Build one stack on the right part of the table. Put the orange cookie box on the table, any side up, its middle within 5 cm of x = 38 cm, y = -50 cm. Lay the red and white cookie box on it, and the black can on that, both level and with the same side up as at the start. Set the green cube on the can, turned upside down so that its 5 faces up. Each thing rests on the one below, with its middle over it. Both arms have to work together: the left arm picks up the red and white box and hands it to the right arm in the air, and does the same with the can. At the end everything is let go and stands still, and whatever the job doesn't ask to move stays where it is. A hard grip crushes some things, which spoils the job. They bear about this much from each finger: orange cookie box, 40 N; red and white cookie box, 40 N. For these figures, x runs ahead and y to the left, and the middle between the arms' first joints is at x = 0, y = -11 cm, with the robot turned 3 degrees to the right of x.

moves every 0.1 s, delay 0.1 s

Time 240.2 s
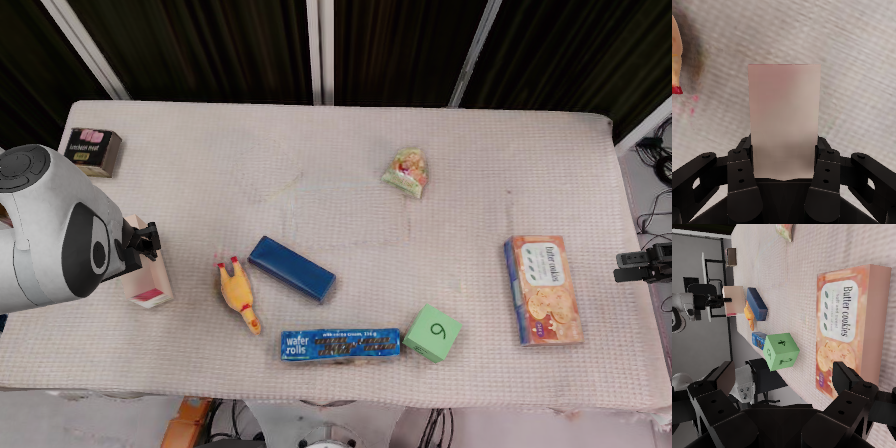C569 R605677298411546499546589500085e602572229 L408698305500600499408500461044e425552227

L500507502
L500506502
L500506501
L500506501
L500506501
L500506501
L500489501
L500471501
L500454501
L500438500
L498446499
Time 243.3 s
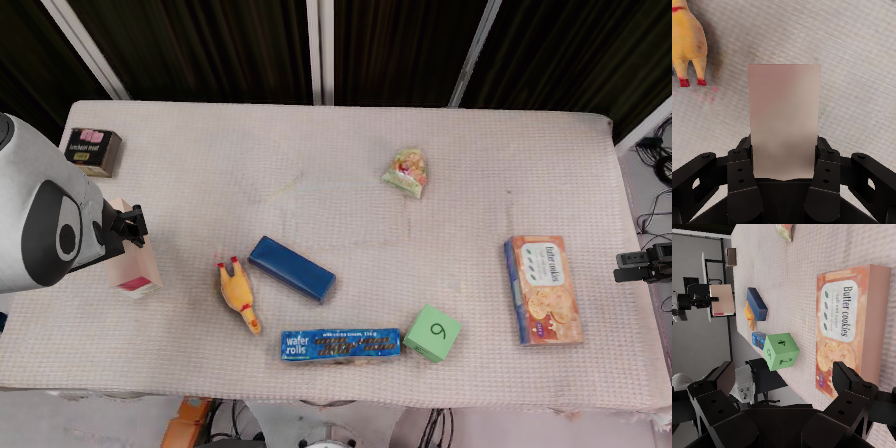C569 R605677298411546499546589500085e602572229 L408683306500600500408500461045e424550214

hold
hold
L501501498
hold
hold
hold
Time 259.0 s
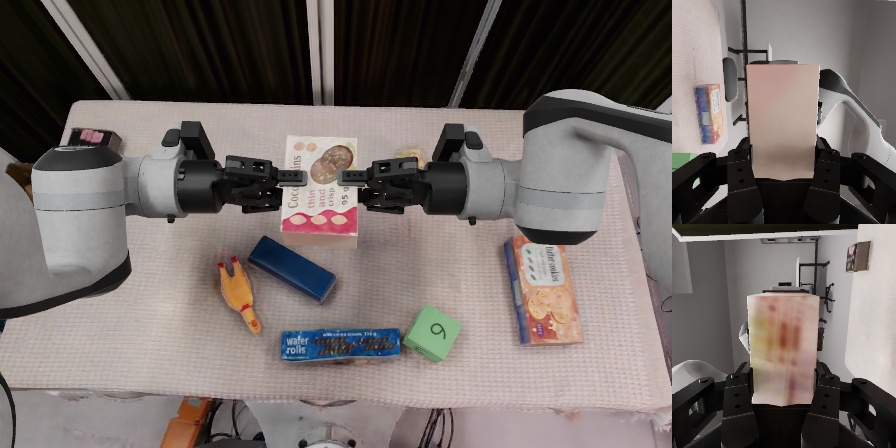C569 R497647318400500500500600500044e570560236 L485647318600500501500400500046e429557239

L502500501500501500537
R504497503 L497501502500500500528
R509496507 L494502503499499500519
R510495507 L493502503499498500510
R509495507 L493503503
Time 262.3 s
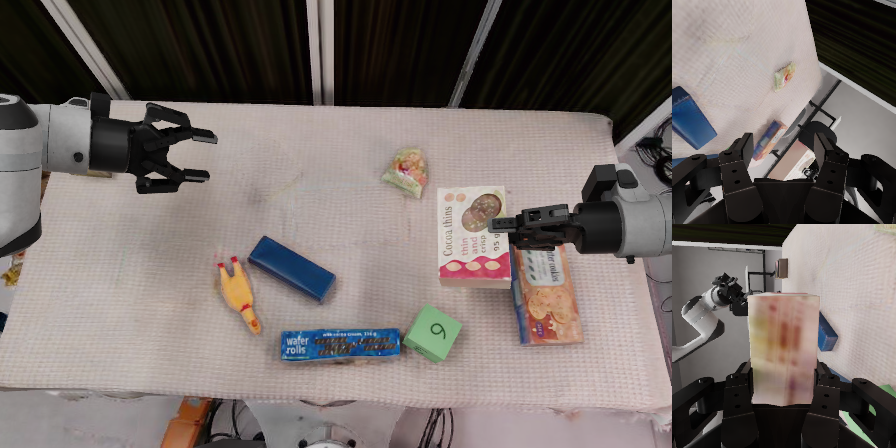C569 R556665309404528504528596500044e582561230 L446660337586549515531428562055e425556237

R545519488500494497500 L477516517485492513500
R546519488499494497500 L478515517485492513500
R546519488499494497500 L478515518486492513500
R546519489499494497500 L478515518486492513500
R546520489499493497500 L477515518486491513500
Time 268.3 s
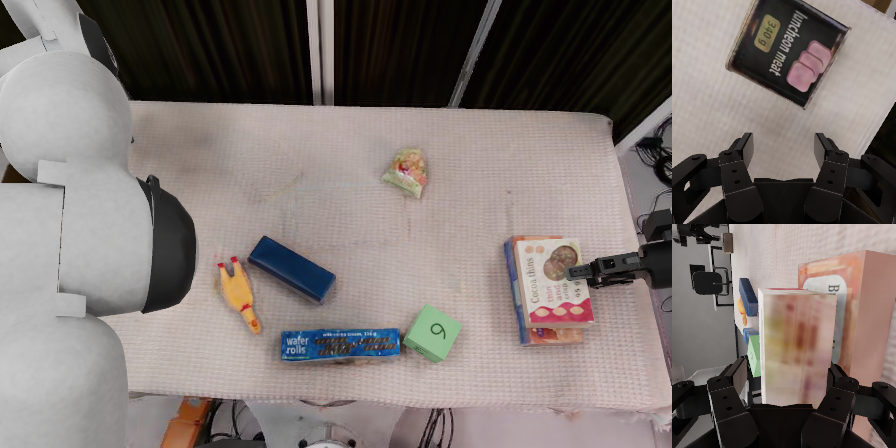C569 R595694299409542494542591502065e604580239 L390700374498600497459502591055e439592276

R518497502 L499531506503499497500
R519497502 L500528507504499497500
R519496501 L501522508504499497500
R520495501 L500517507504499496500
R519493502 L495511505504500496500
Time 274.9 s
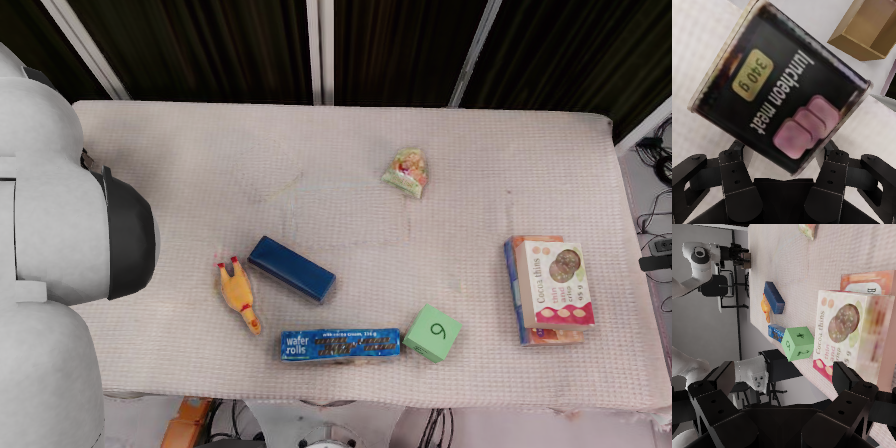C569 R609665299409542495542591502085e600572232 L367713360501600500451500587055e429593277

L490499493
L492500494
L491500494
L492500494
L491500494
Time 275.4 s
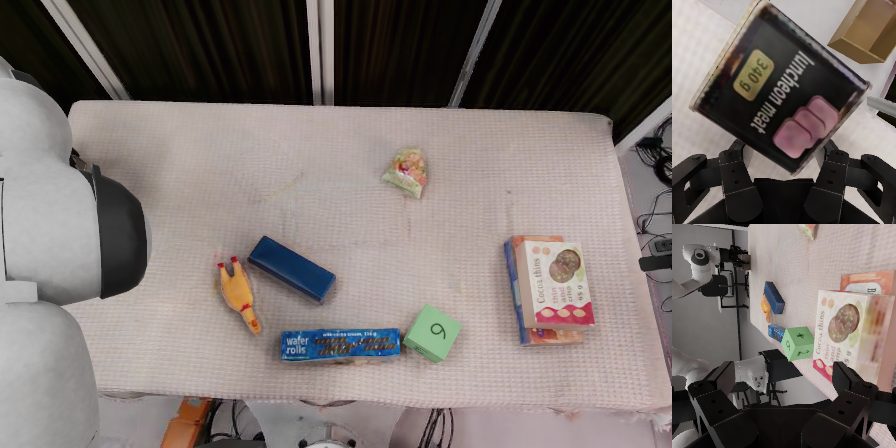C569 R609665299409542495542591502085e600572232 L364712358501600500451500587055e428592276

L490500494
L492500495
L494500496
L496500497
L497500497
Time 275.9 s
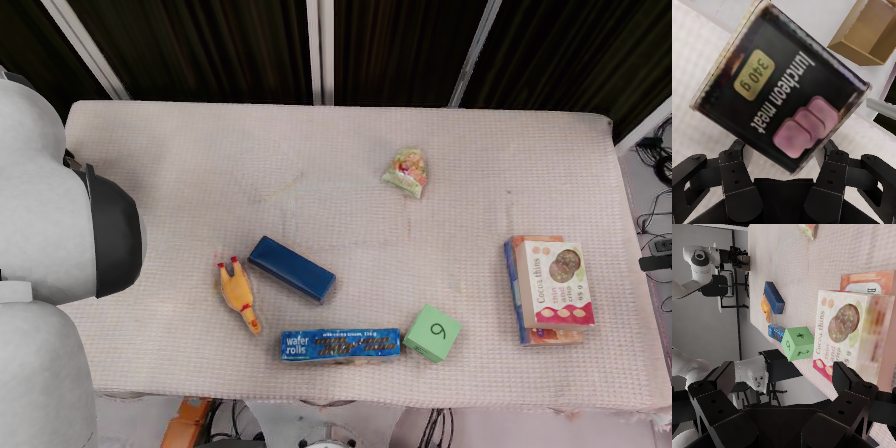C569 R609665299409542495542591502085e600572232 L362712357501600500451500587055e427592276

L498500498
L498500498
L498500498
L498500498
L498500498
L498500498
L498500498
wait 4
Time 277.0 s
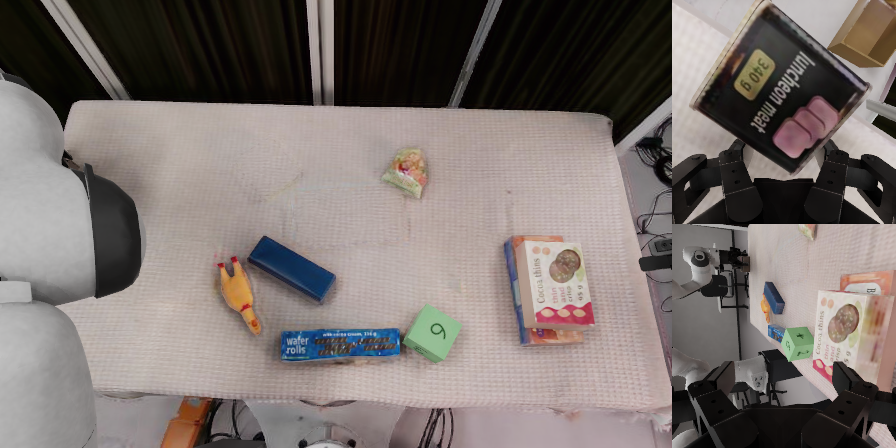C569 R609665299409542495542591502085e600572232 L361712356500600500451500587055e427592276

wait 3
L504500502
L506501504
L509479506
L510457507
L508447505504504496500
L507446501508508491500
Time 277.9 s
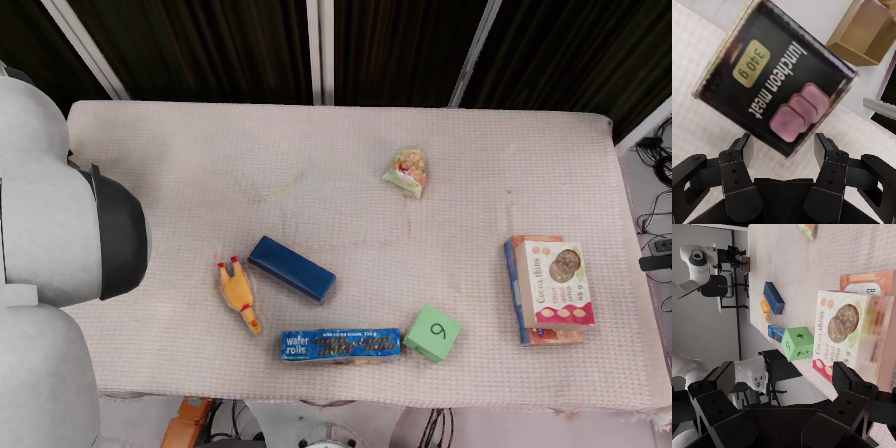C569 R609665299409542495542591502085e600572232 L362708359499600502452498588055e428590275

L502453493512512488530
L497461486514515486530
L493469483517516484527
L490474483519517484518
L487479483521517485509
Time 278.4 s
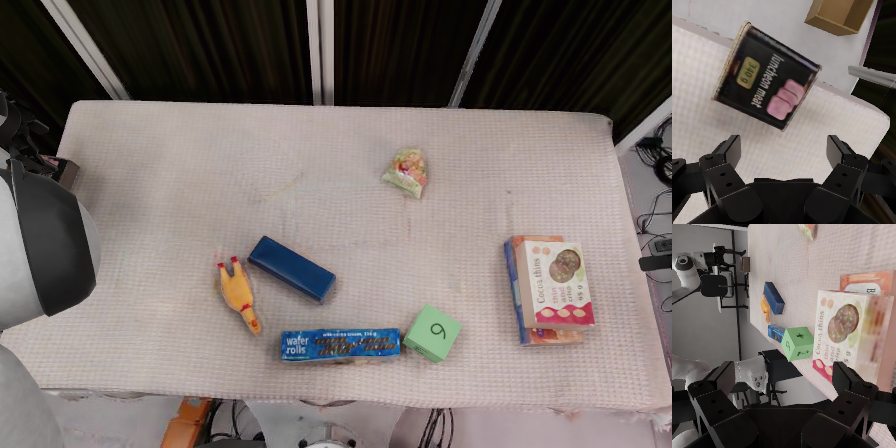C569 R609665299409542495542591502085e600572232 L359693357511598516466489593081e423579267

L486482483522517487500
L486484483523517488500
L486485484523516489500
L486485485524516489500
L485485486525516490500
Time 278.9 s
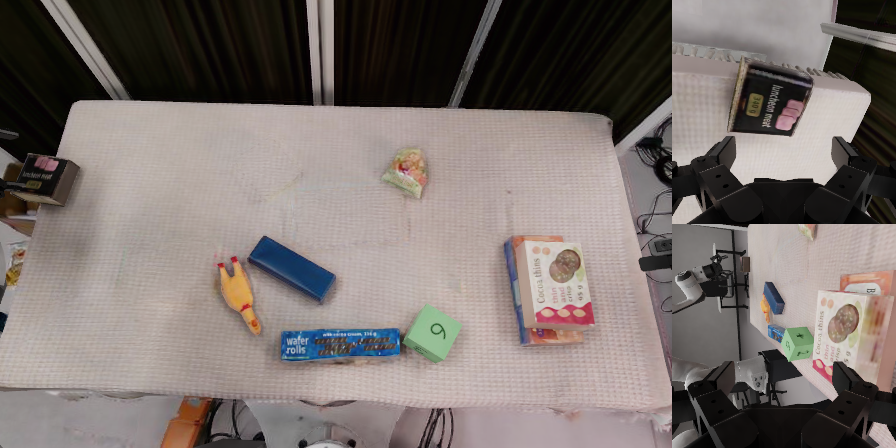C569 R609665299409542495542591502085e600572232 L351689348528589536482468593085e410573259

L484484486526515491500
L482484487526514492500
L481483487527513493500
L480484488528513494500
L479488489528512495500
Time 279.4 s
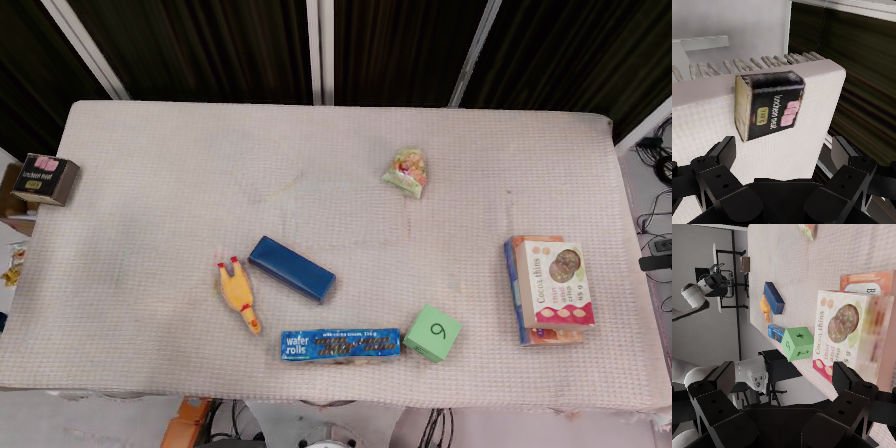C569 R609665299409542495542591502085e600572232 L343686341542574552493445583085e400573254

L477492489528511496500
L478503493529510497500
L478511497529509497500
L484520504529508498500
L489527509529508498500
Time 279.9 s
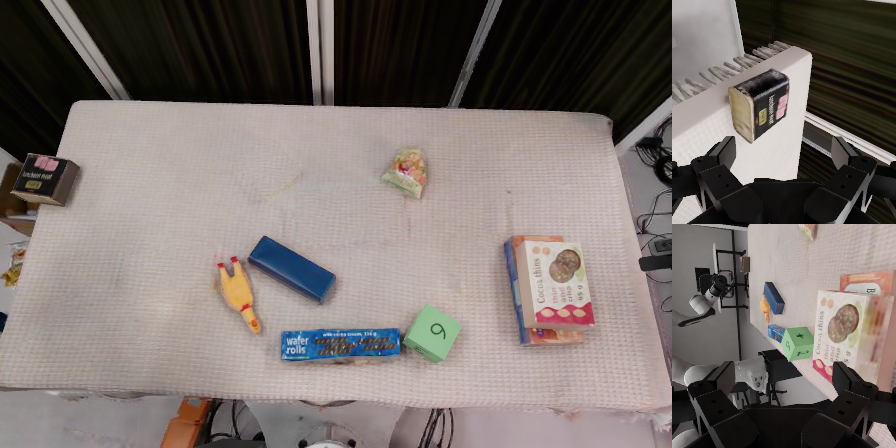C569 R609665299409542495542591502085e600572232 L336685333552550569501419558085e387578250

L493530513530507498500
L495530516531506498500
L495530516531505499500
L494529515531504499500
L493518513524503499500
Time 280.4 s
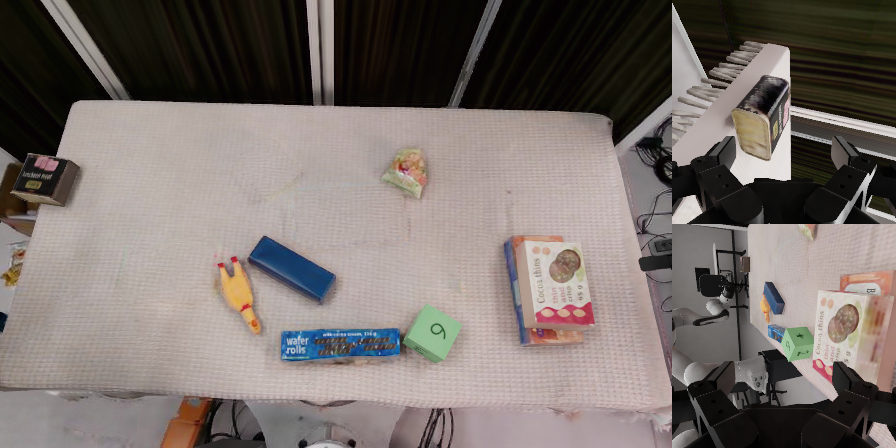C569 R609665299409542495542591502085e600572232 L336697333557525578504404528085e375592251

L492515512517502499500
L491511512512501499500
L492508512509501499500
L493506512508501498500
L493505510508501498500
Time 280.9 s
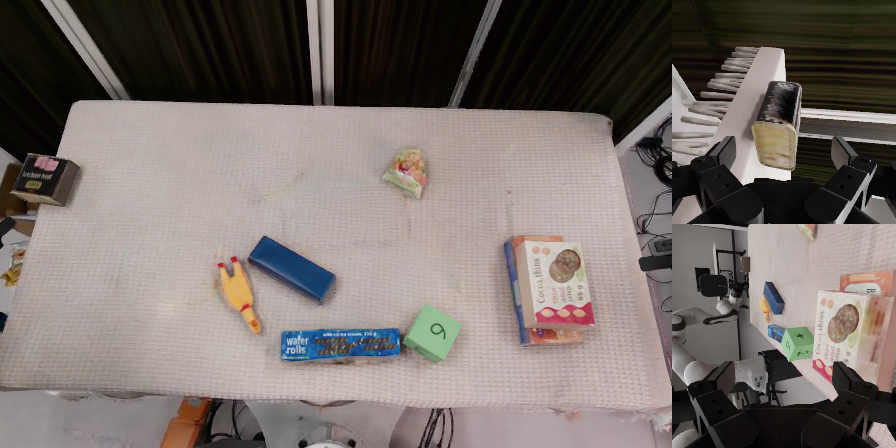C569 R609665299409542495542591502085e600572232 L336706335557515581506401514085e368604252

L493505509507501498500
L493504508507501498500
L493504508507501498500
L493503508507501497500
L493501508507500497500
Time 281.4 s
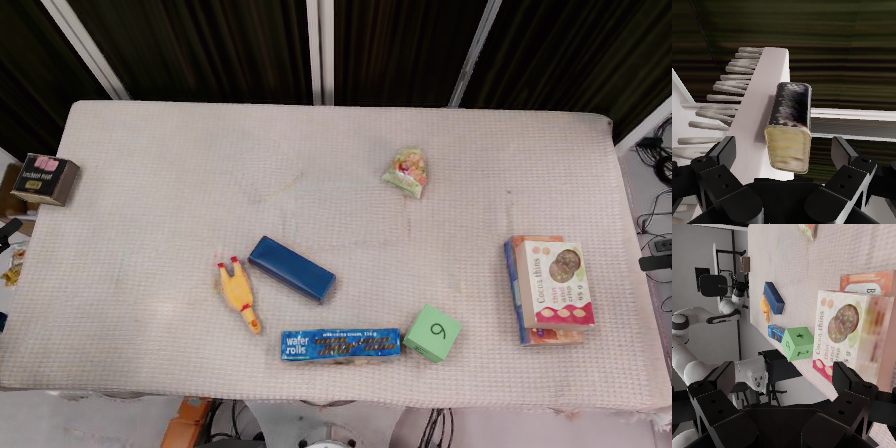C569 R609665299409542495542591502085e600572232 L337710335558513581506401511085e367608252

L493498507506500497500
L493495507506500498500
L493493506505500498500
L493492506505501498500
L493492506505501498500
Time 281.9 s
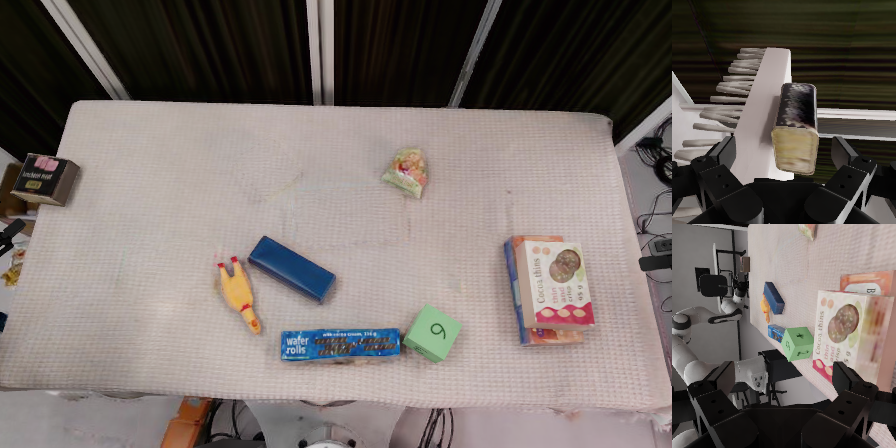C569 R609665299409542495542591502085e600572232 L337712336558512581506401510085e366610252

L493492506505501497500
L493493506505500497500
L494493505505500497500
L494494505505500497500
L494494506505500497500
L494493506505501497500
L494493506505501497500
L494493506505501498500
L494493506504500498500
L494493505504500498500
L494493505504500498500
L498492514504500498500
L501490523504500498500
L508490532504500498500
L513492538503500498500
L512494535
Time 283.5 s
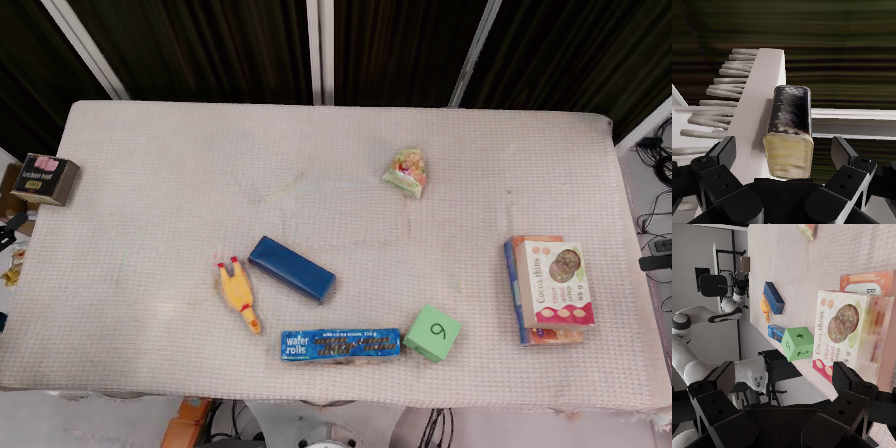C569 R609665299409542495542591502085e600572232 L339710340558509581505400507085e367610253

L509495530
L503495522
L498495516
L494495512
L493494510
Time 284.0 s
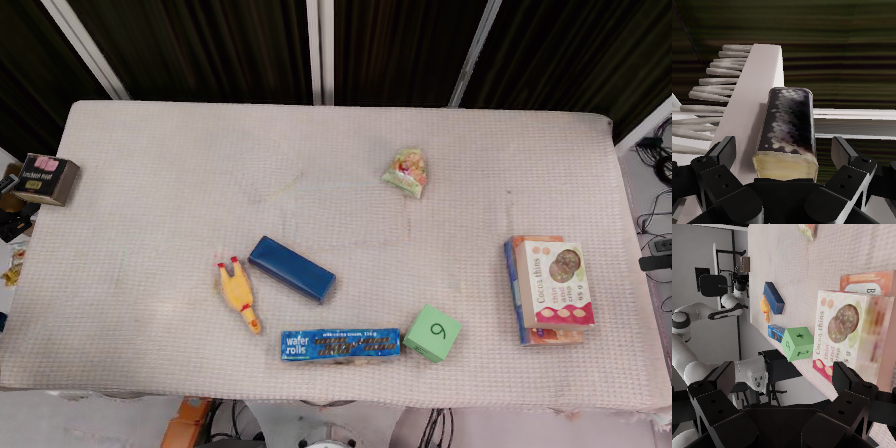C569 R609665299409542495542591502085e600572232 L344710347559509580506400507085e369610256

L493494510502499498460
L493494510502499498460
L493494510502499498460
L493494509502499498460
L493494509502500498460
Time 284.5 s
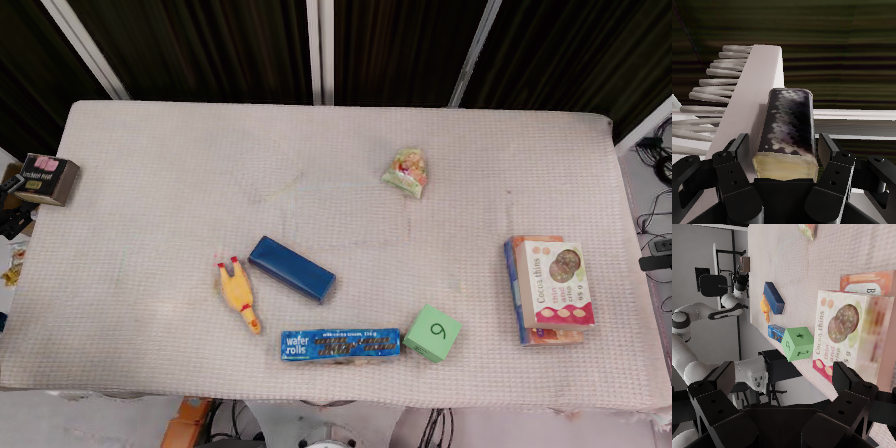C569 R609665299409542495542591502085e600572232 L344710347558509581506400507058e369610256

L494496508501500498460
L494499506500500498460
L494499505500500498460
L494499505500500498460
L494499505
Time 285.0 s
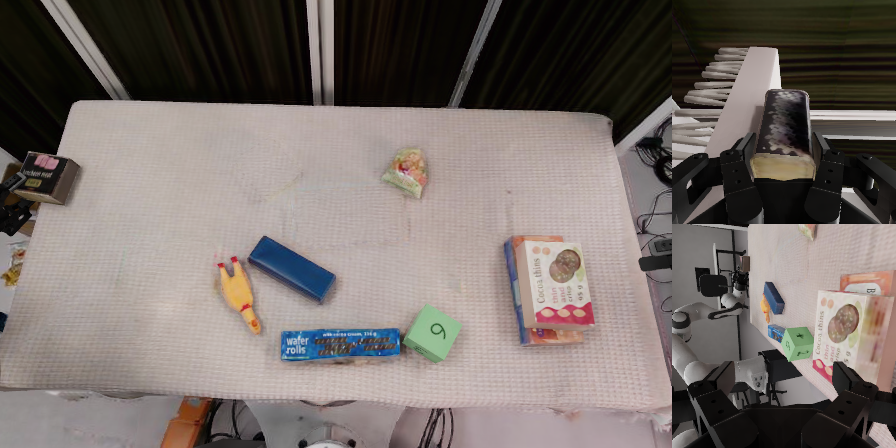C569 R609665299409542495542591502085e600572232 L344709348558508581506400506050e369610256

L494499505
L494499505
L495498505
L496483504
L498468502
L499453501
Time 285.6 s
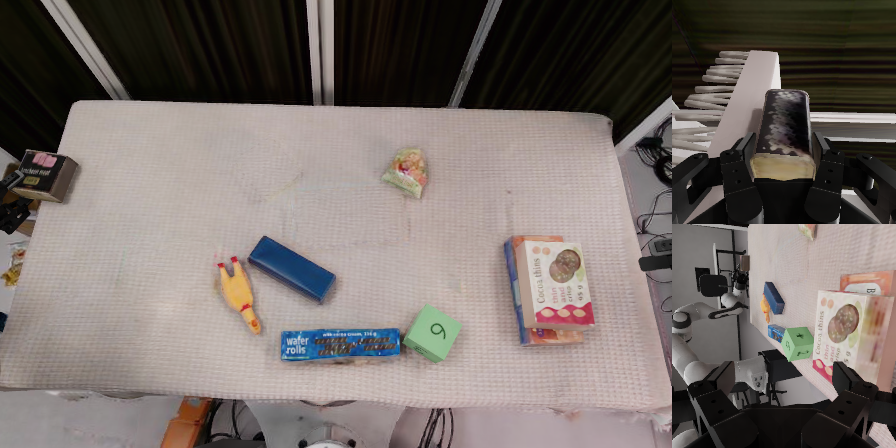C569 R609665299409542495542591502085e600572232 L342709349558508581505400506050e369611256

L501453500
L510447496501502499490
L520446492501503498490
L528443489501505498490
L527453489501504498490
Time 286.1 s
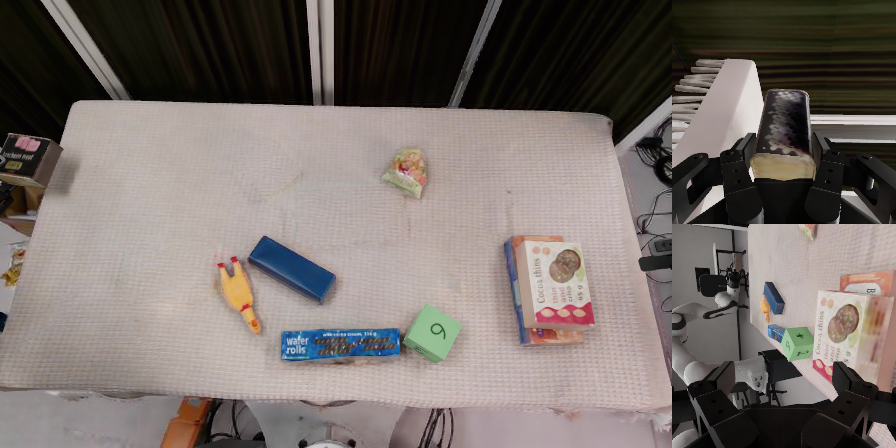C569 R609665299409542495542591502085e600572232 L341697351558507581505400505050e370604254

L537457487501505498490
L546462486500505497490
L555464484500506497490
L548469485501505498490
L551470485501505499490
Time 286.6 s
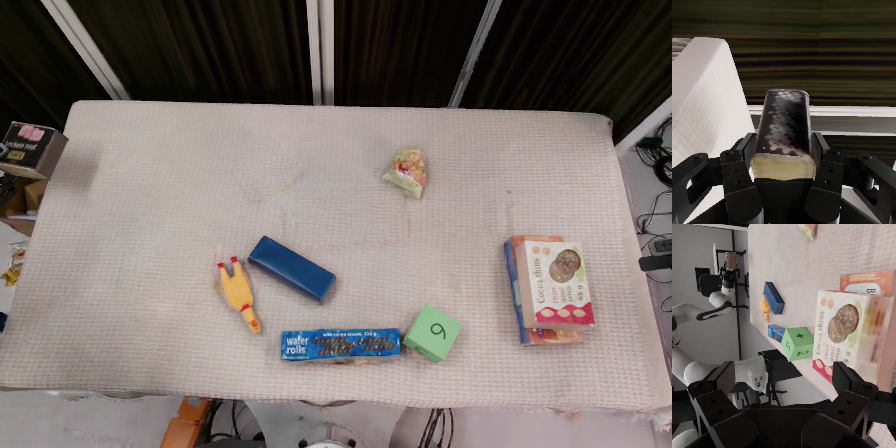C569 R609665299409542495542591502085e600572232 L350687351561506579503400505050e374594253

L553471484502505500490
L557471482502505500490
L549474483502504500490
R488493502501503500500 L550474483502504501490
R477485505501506500500 L551473483502504501490
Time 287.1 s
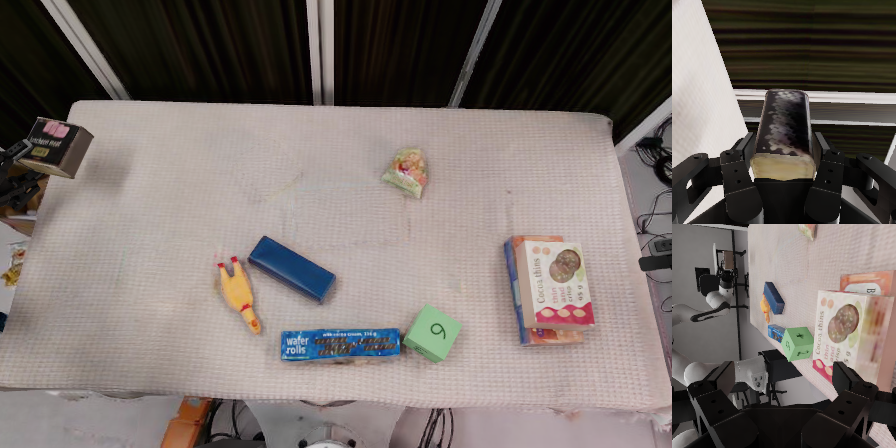C569 R609665300409542495542591502085e600572232 L364682350565503576500400504050e380586252

R466478507501508500500 L555472483502504501490
R469478503500507499500 L547475485502504501490
R466474502500508498500 L549475485502504501490
R464473502499509498500 L550474484502503501490
R460471503499510498500 L555473483502503501490
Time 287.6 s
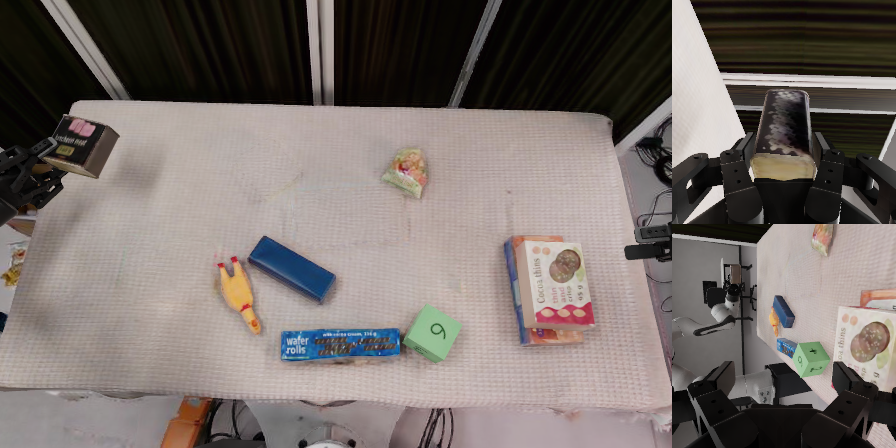C569 R601659303408540503540592502085e595567229 L378677348568502573500400503050e385580250

R466477500499508498500 L546476484502502502490
R463480501499509499500 L547475485502502501490
R460482502499509500500 L548473486503502501490
R455482504499511501500 L552472486503502501490
R463486501499508500500 L544475487503501501490
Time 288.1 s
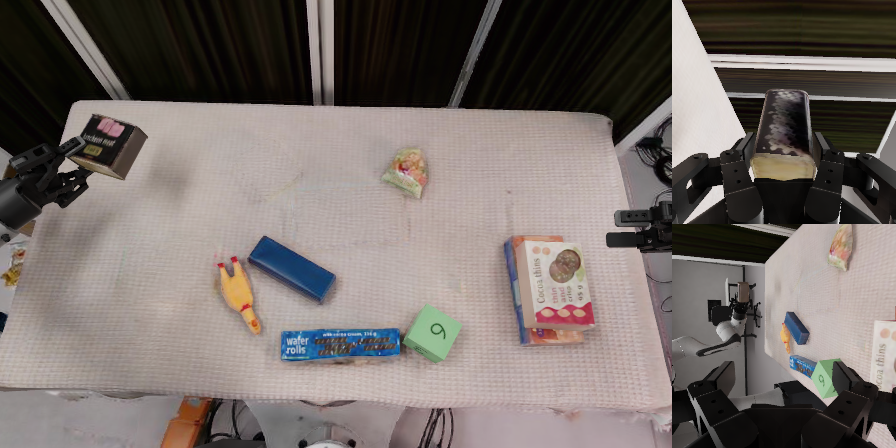C569 R591652306409539511539592501085e586560224 L391673346572502570500400504050e390574249

R461488501499508500500 L546475486503501501490
R459490502499509500500 L548475485503501501490
R454491505499510501500 L552474484503502500490
R462494502499508501500 L544477485
R460496502499508501500 L545476485502501501490
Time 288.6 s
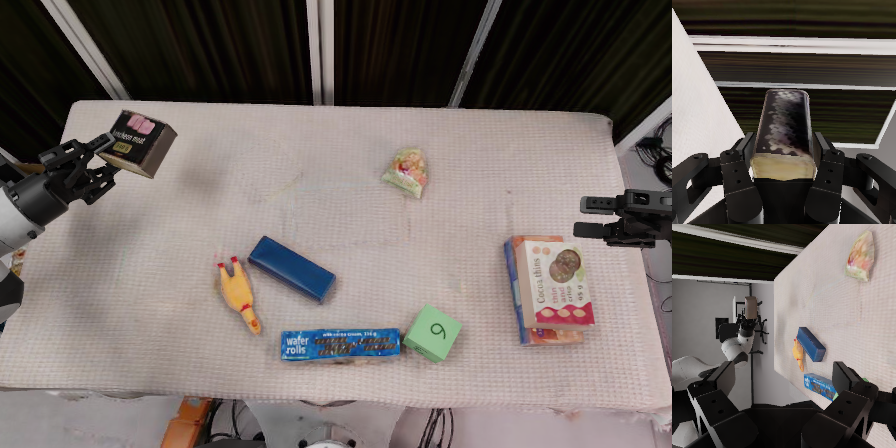C569 R576648309409535522536593498085e575555220 L407668345575501567499400502050e397568246

R459496503499508502500 L547475485502501501490
R455497505499509503500 L551474484503502501490
R463498502499507502500 L543476484503501501490
R461498502499507503500 L545477484503502501490
R460497503500508503500 L546477483
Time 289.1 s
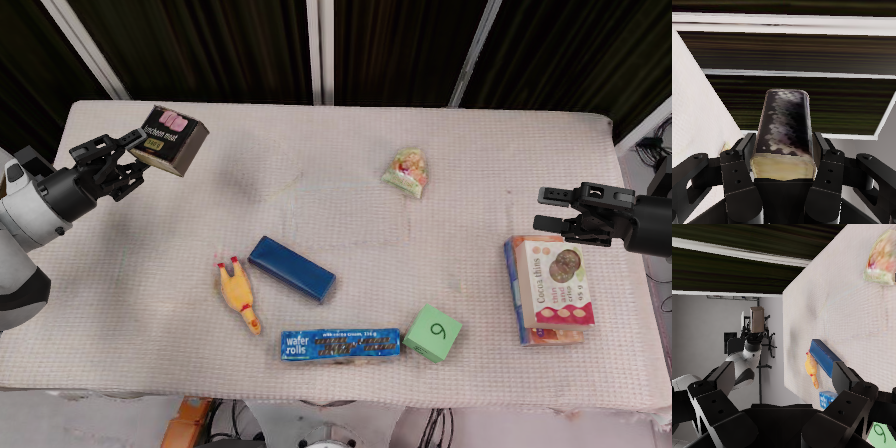C569 R563648312410531530531595496085e568552217 L422663344577501564499400502050e404564243

R455497505500508504500 L550476483502502501490
R463498502500506503500 L542479483
R461498502501505503500 L544478483502502501490
R461497503501506504500 L544477483502502501490
R457497505502507505500 L549476482502502501490
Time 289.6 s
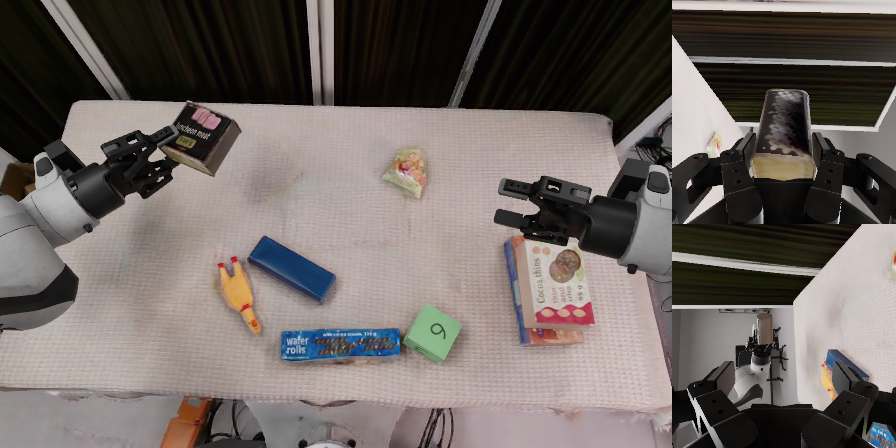C569 R549647315410525537524597495085e562551215 L436658343579500561499400502050e410560240

R464499502502505503500 L540479483
R463499502502505503500 L542479482502502501490
R461498503502505504500 L543478482
R457498505503505505500 L547477482501502500490
R464499502502504504500 L539481483
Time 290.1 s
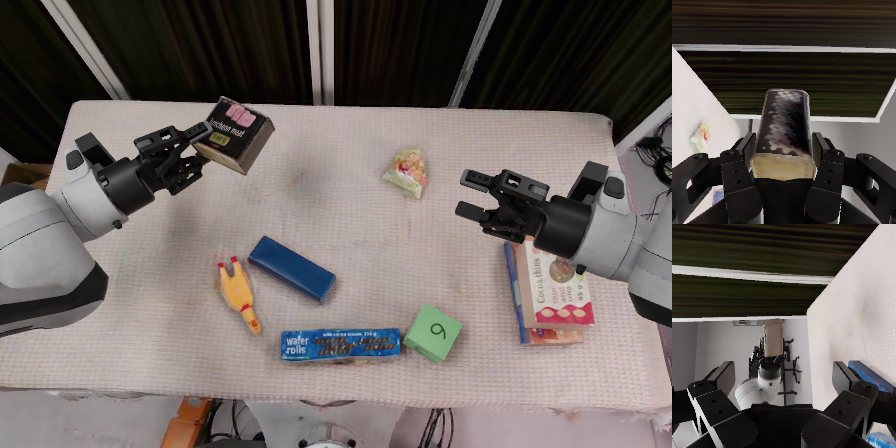C569 R536647318412517544516598495085e558551214 L450653341582500558500400501050e416557236

R463499502502503504500 L541481482501502500490
R462498504503504505500 L542481482500502500490
R460498506503504506500 L544481482500502500490
R465499504502503504500 L538483482
R468500503502502504500 L535487482500502500490
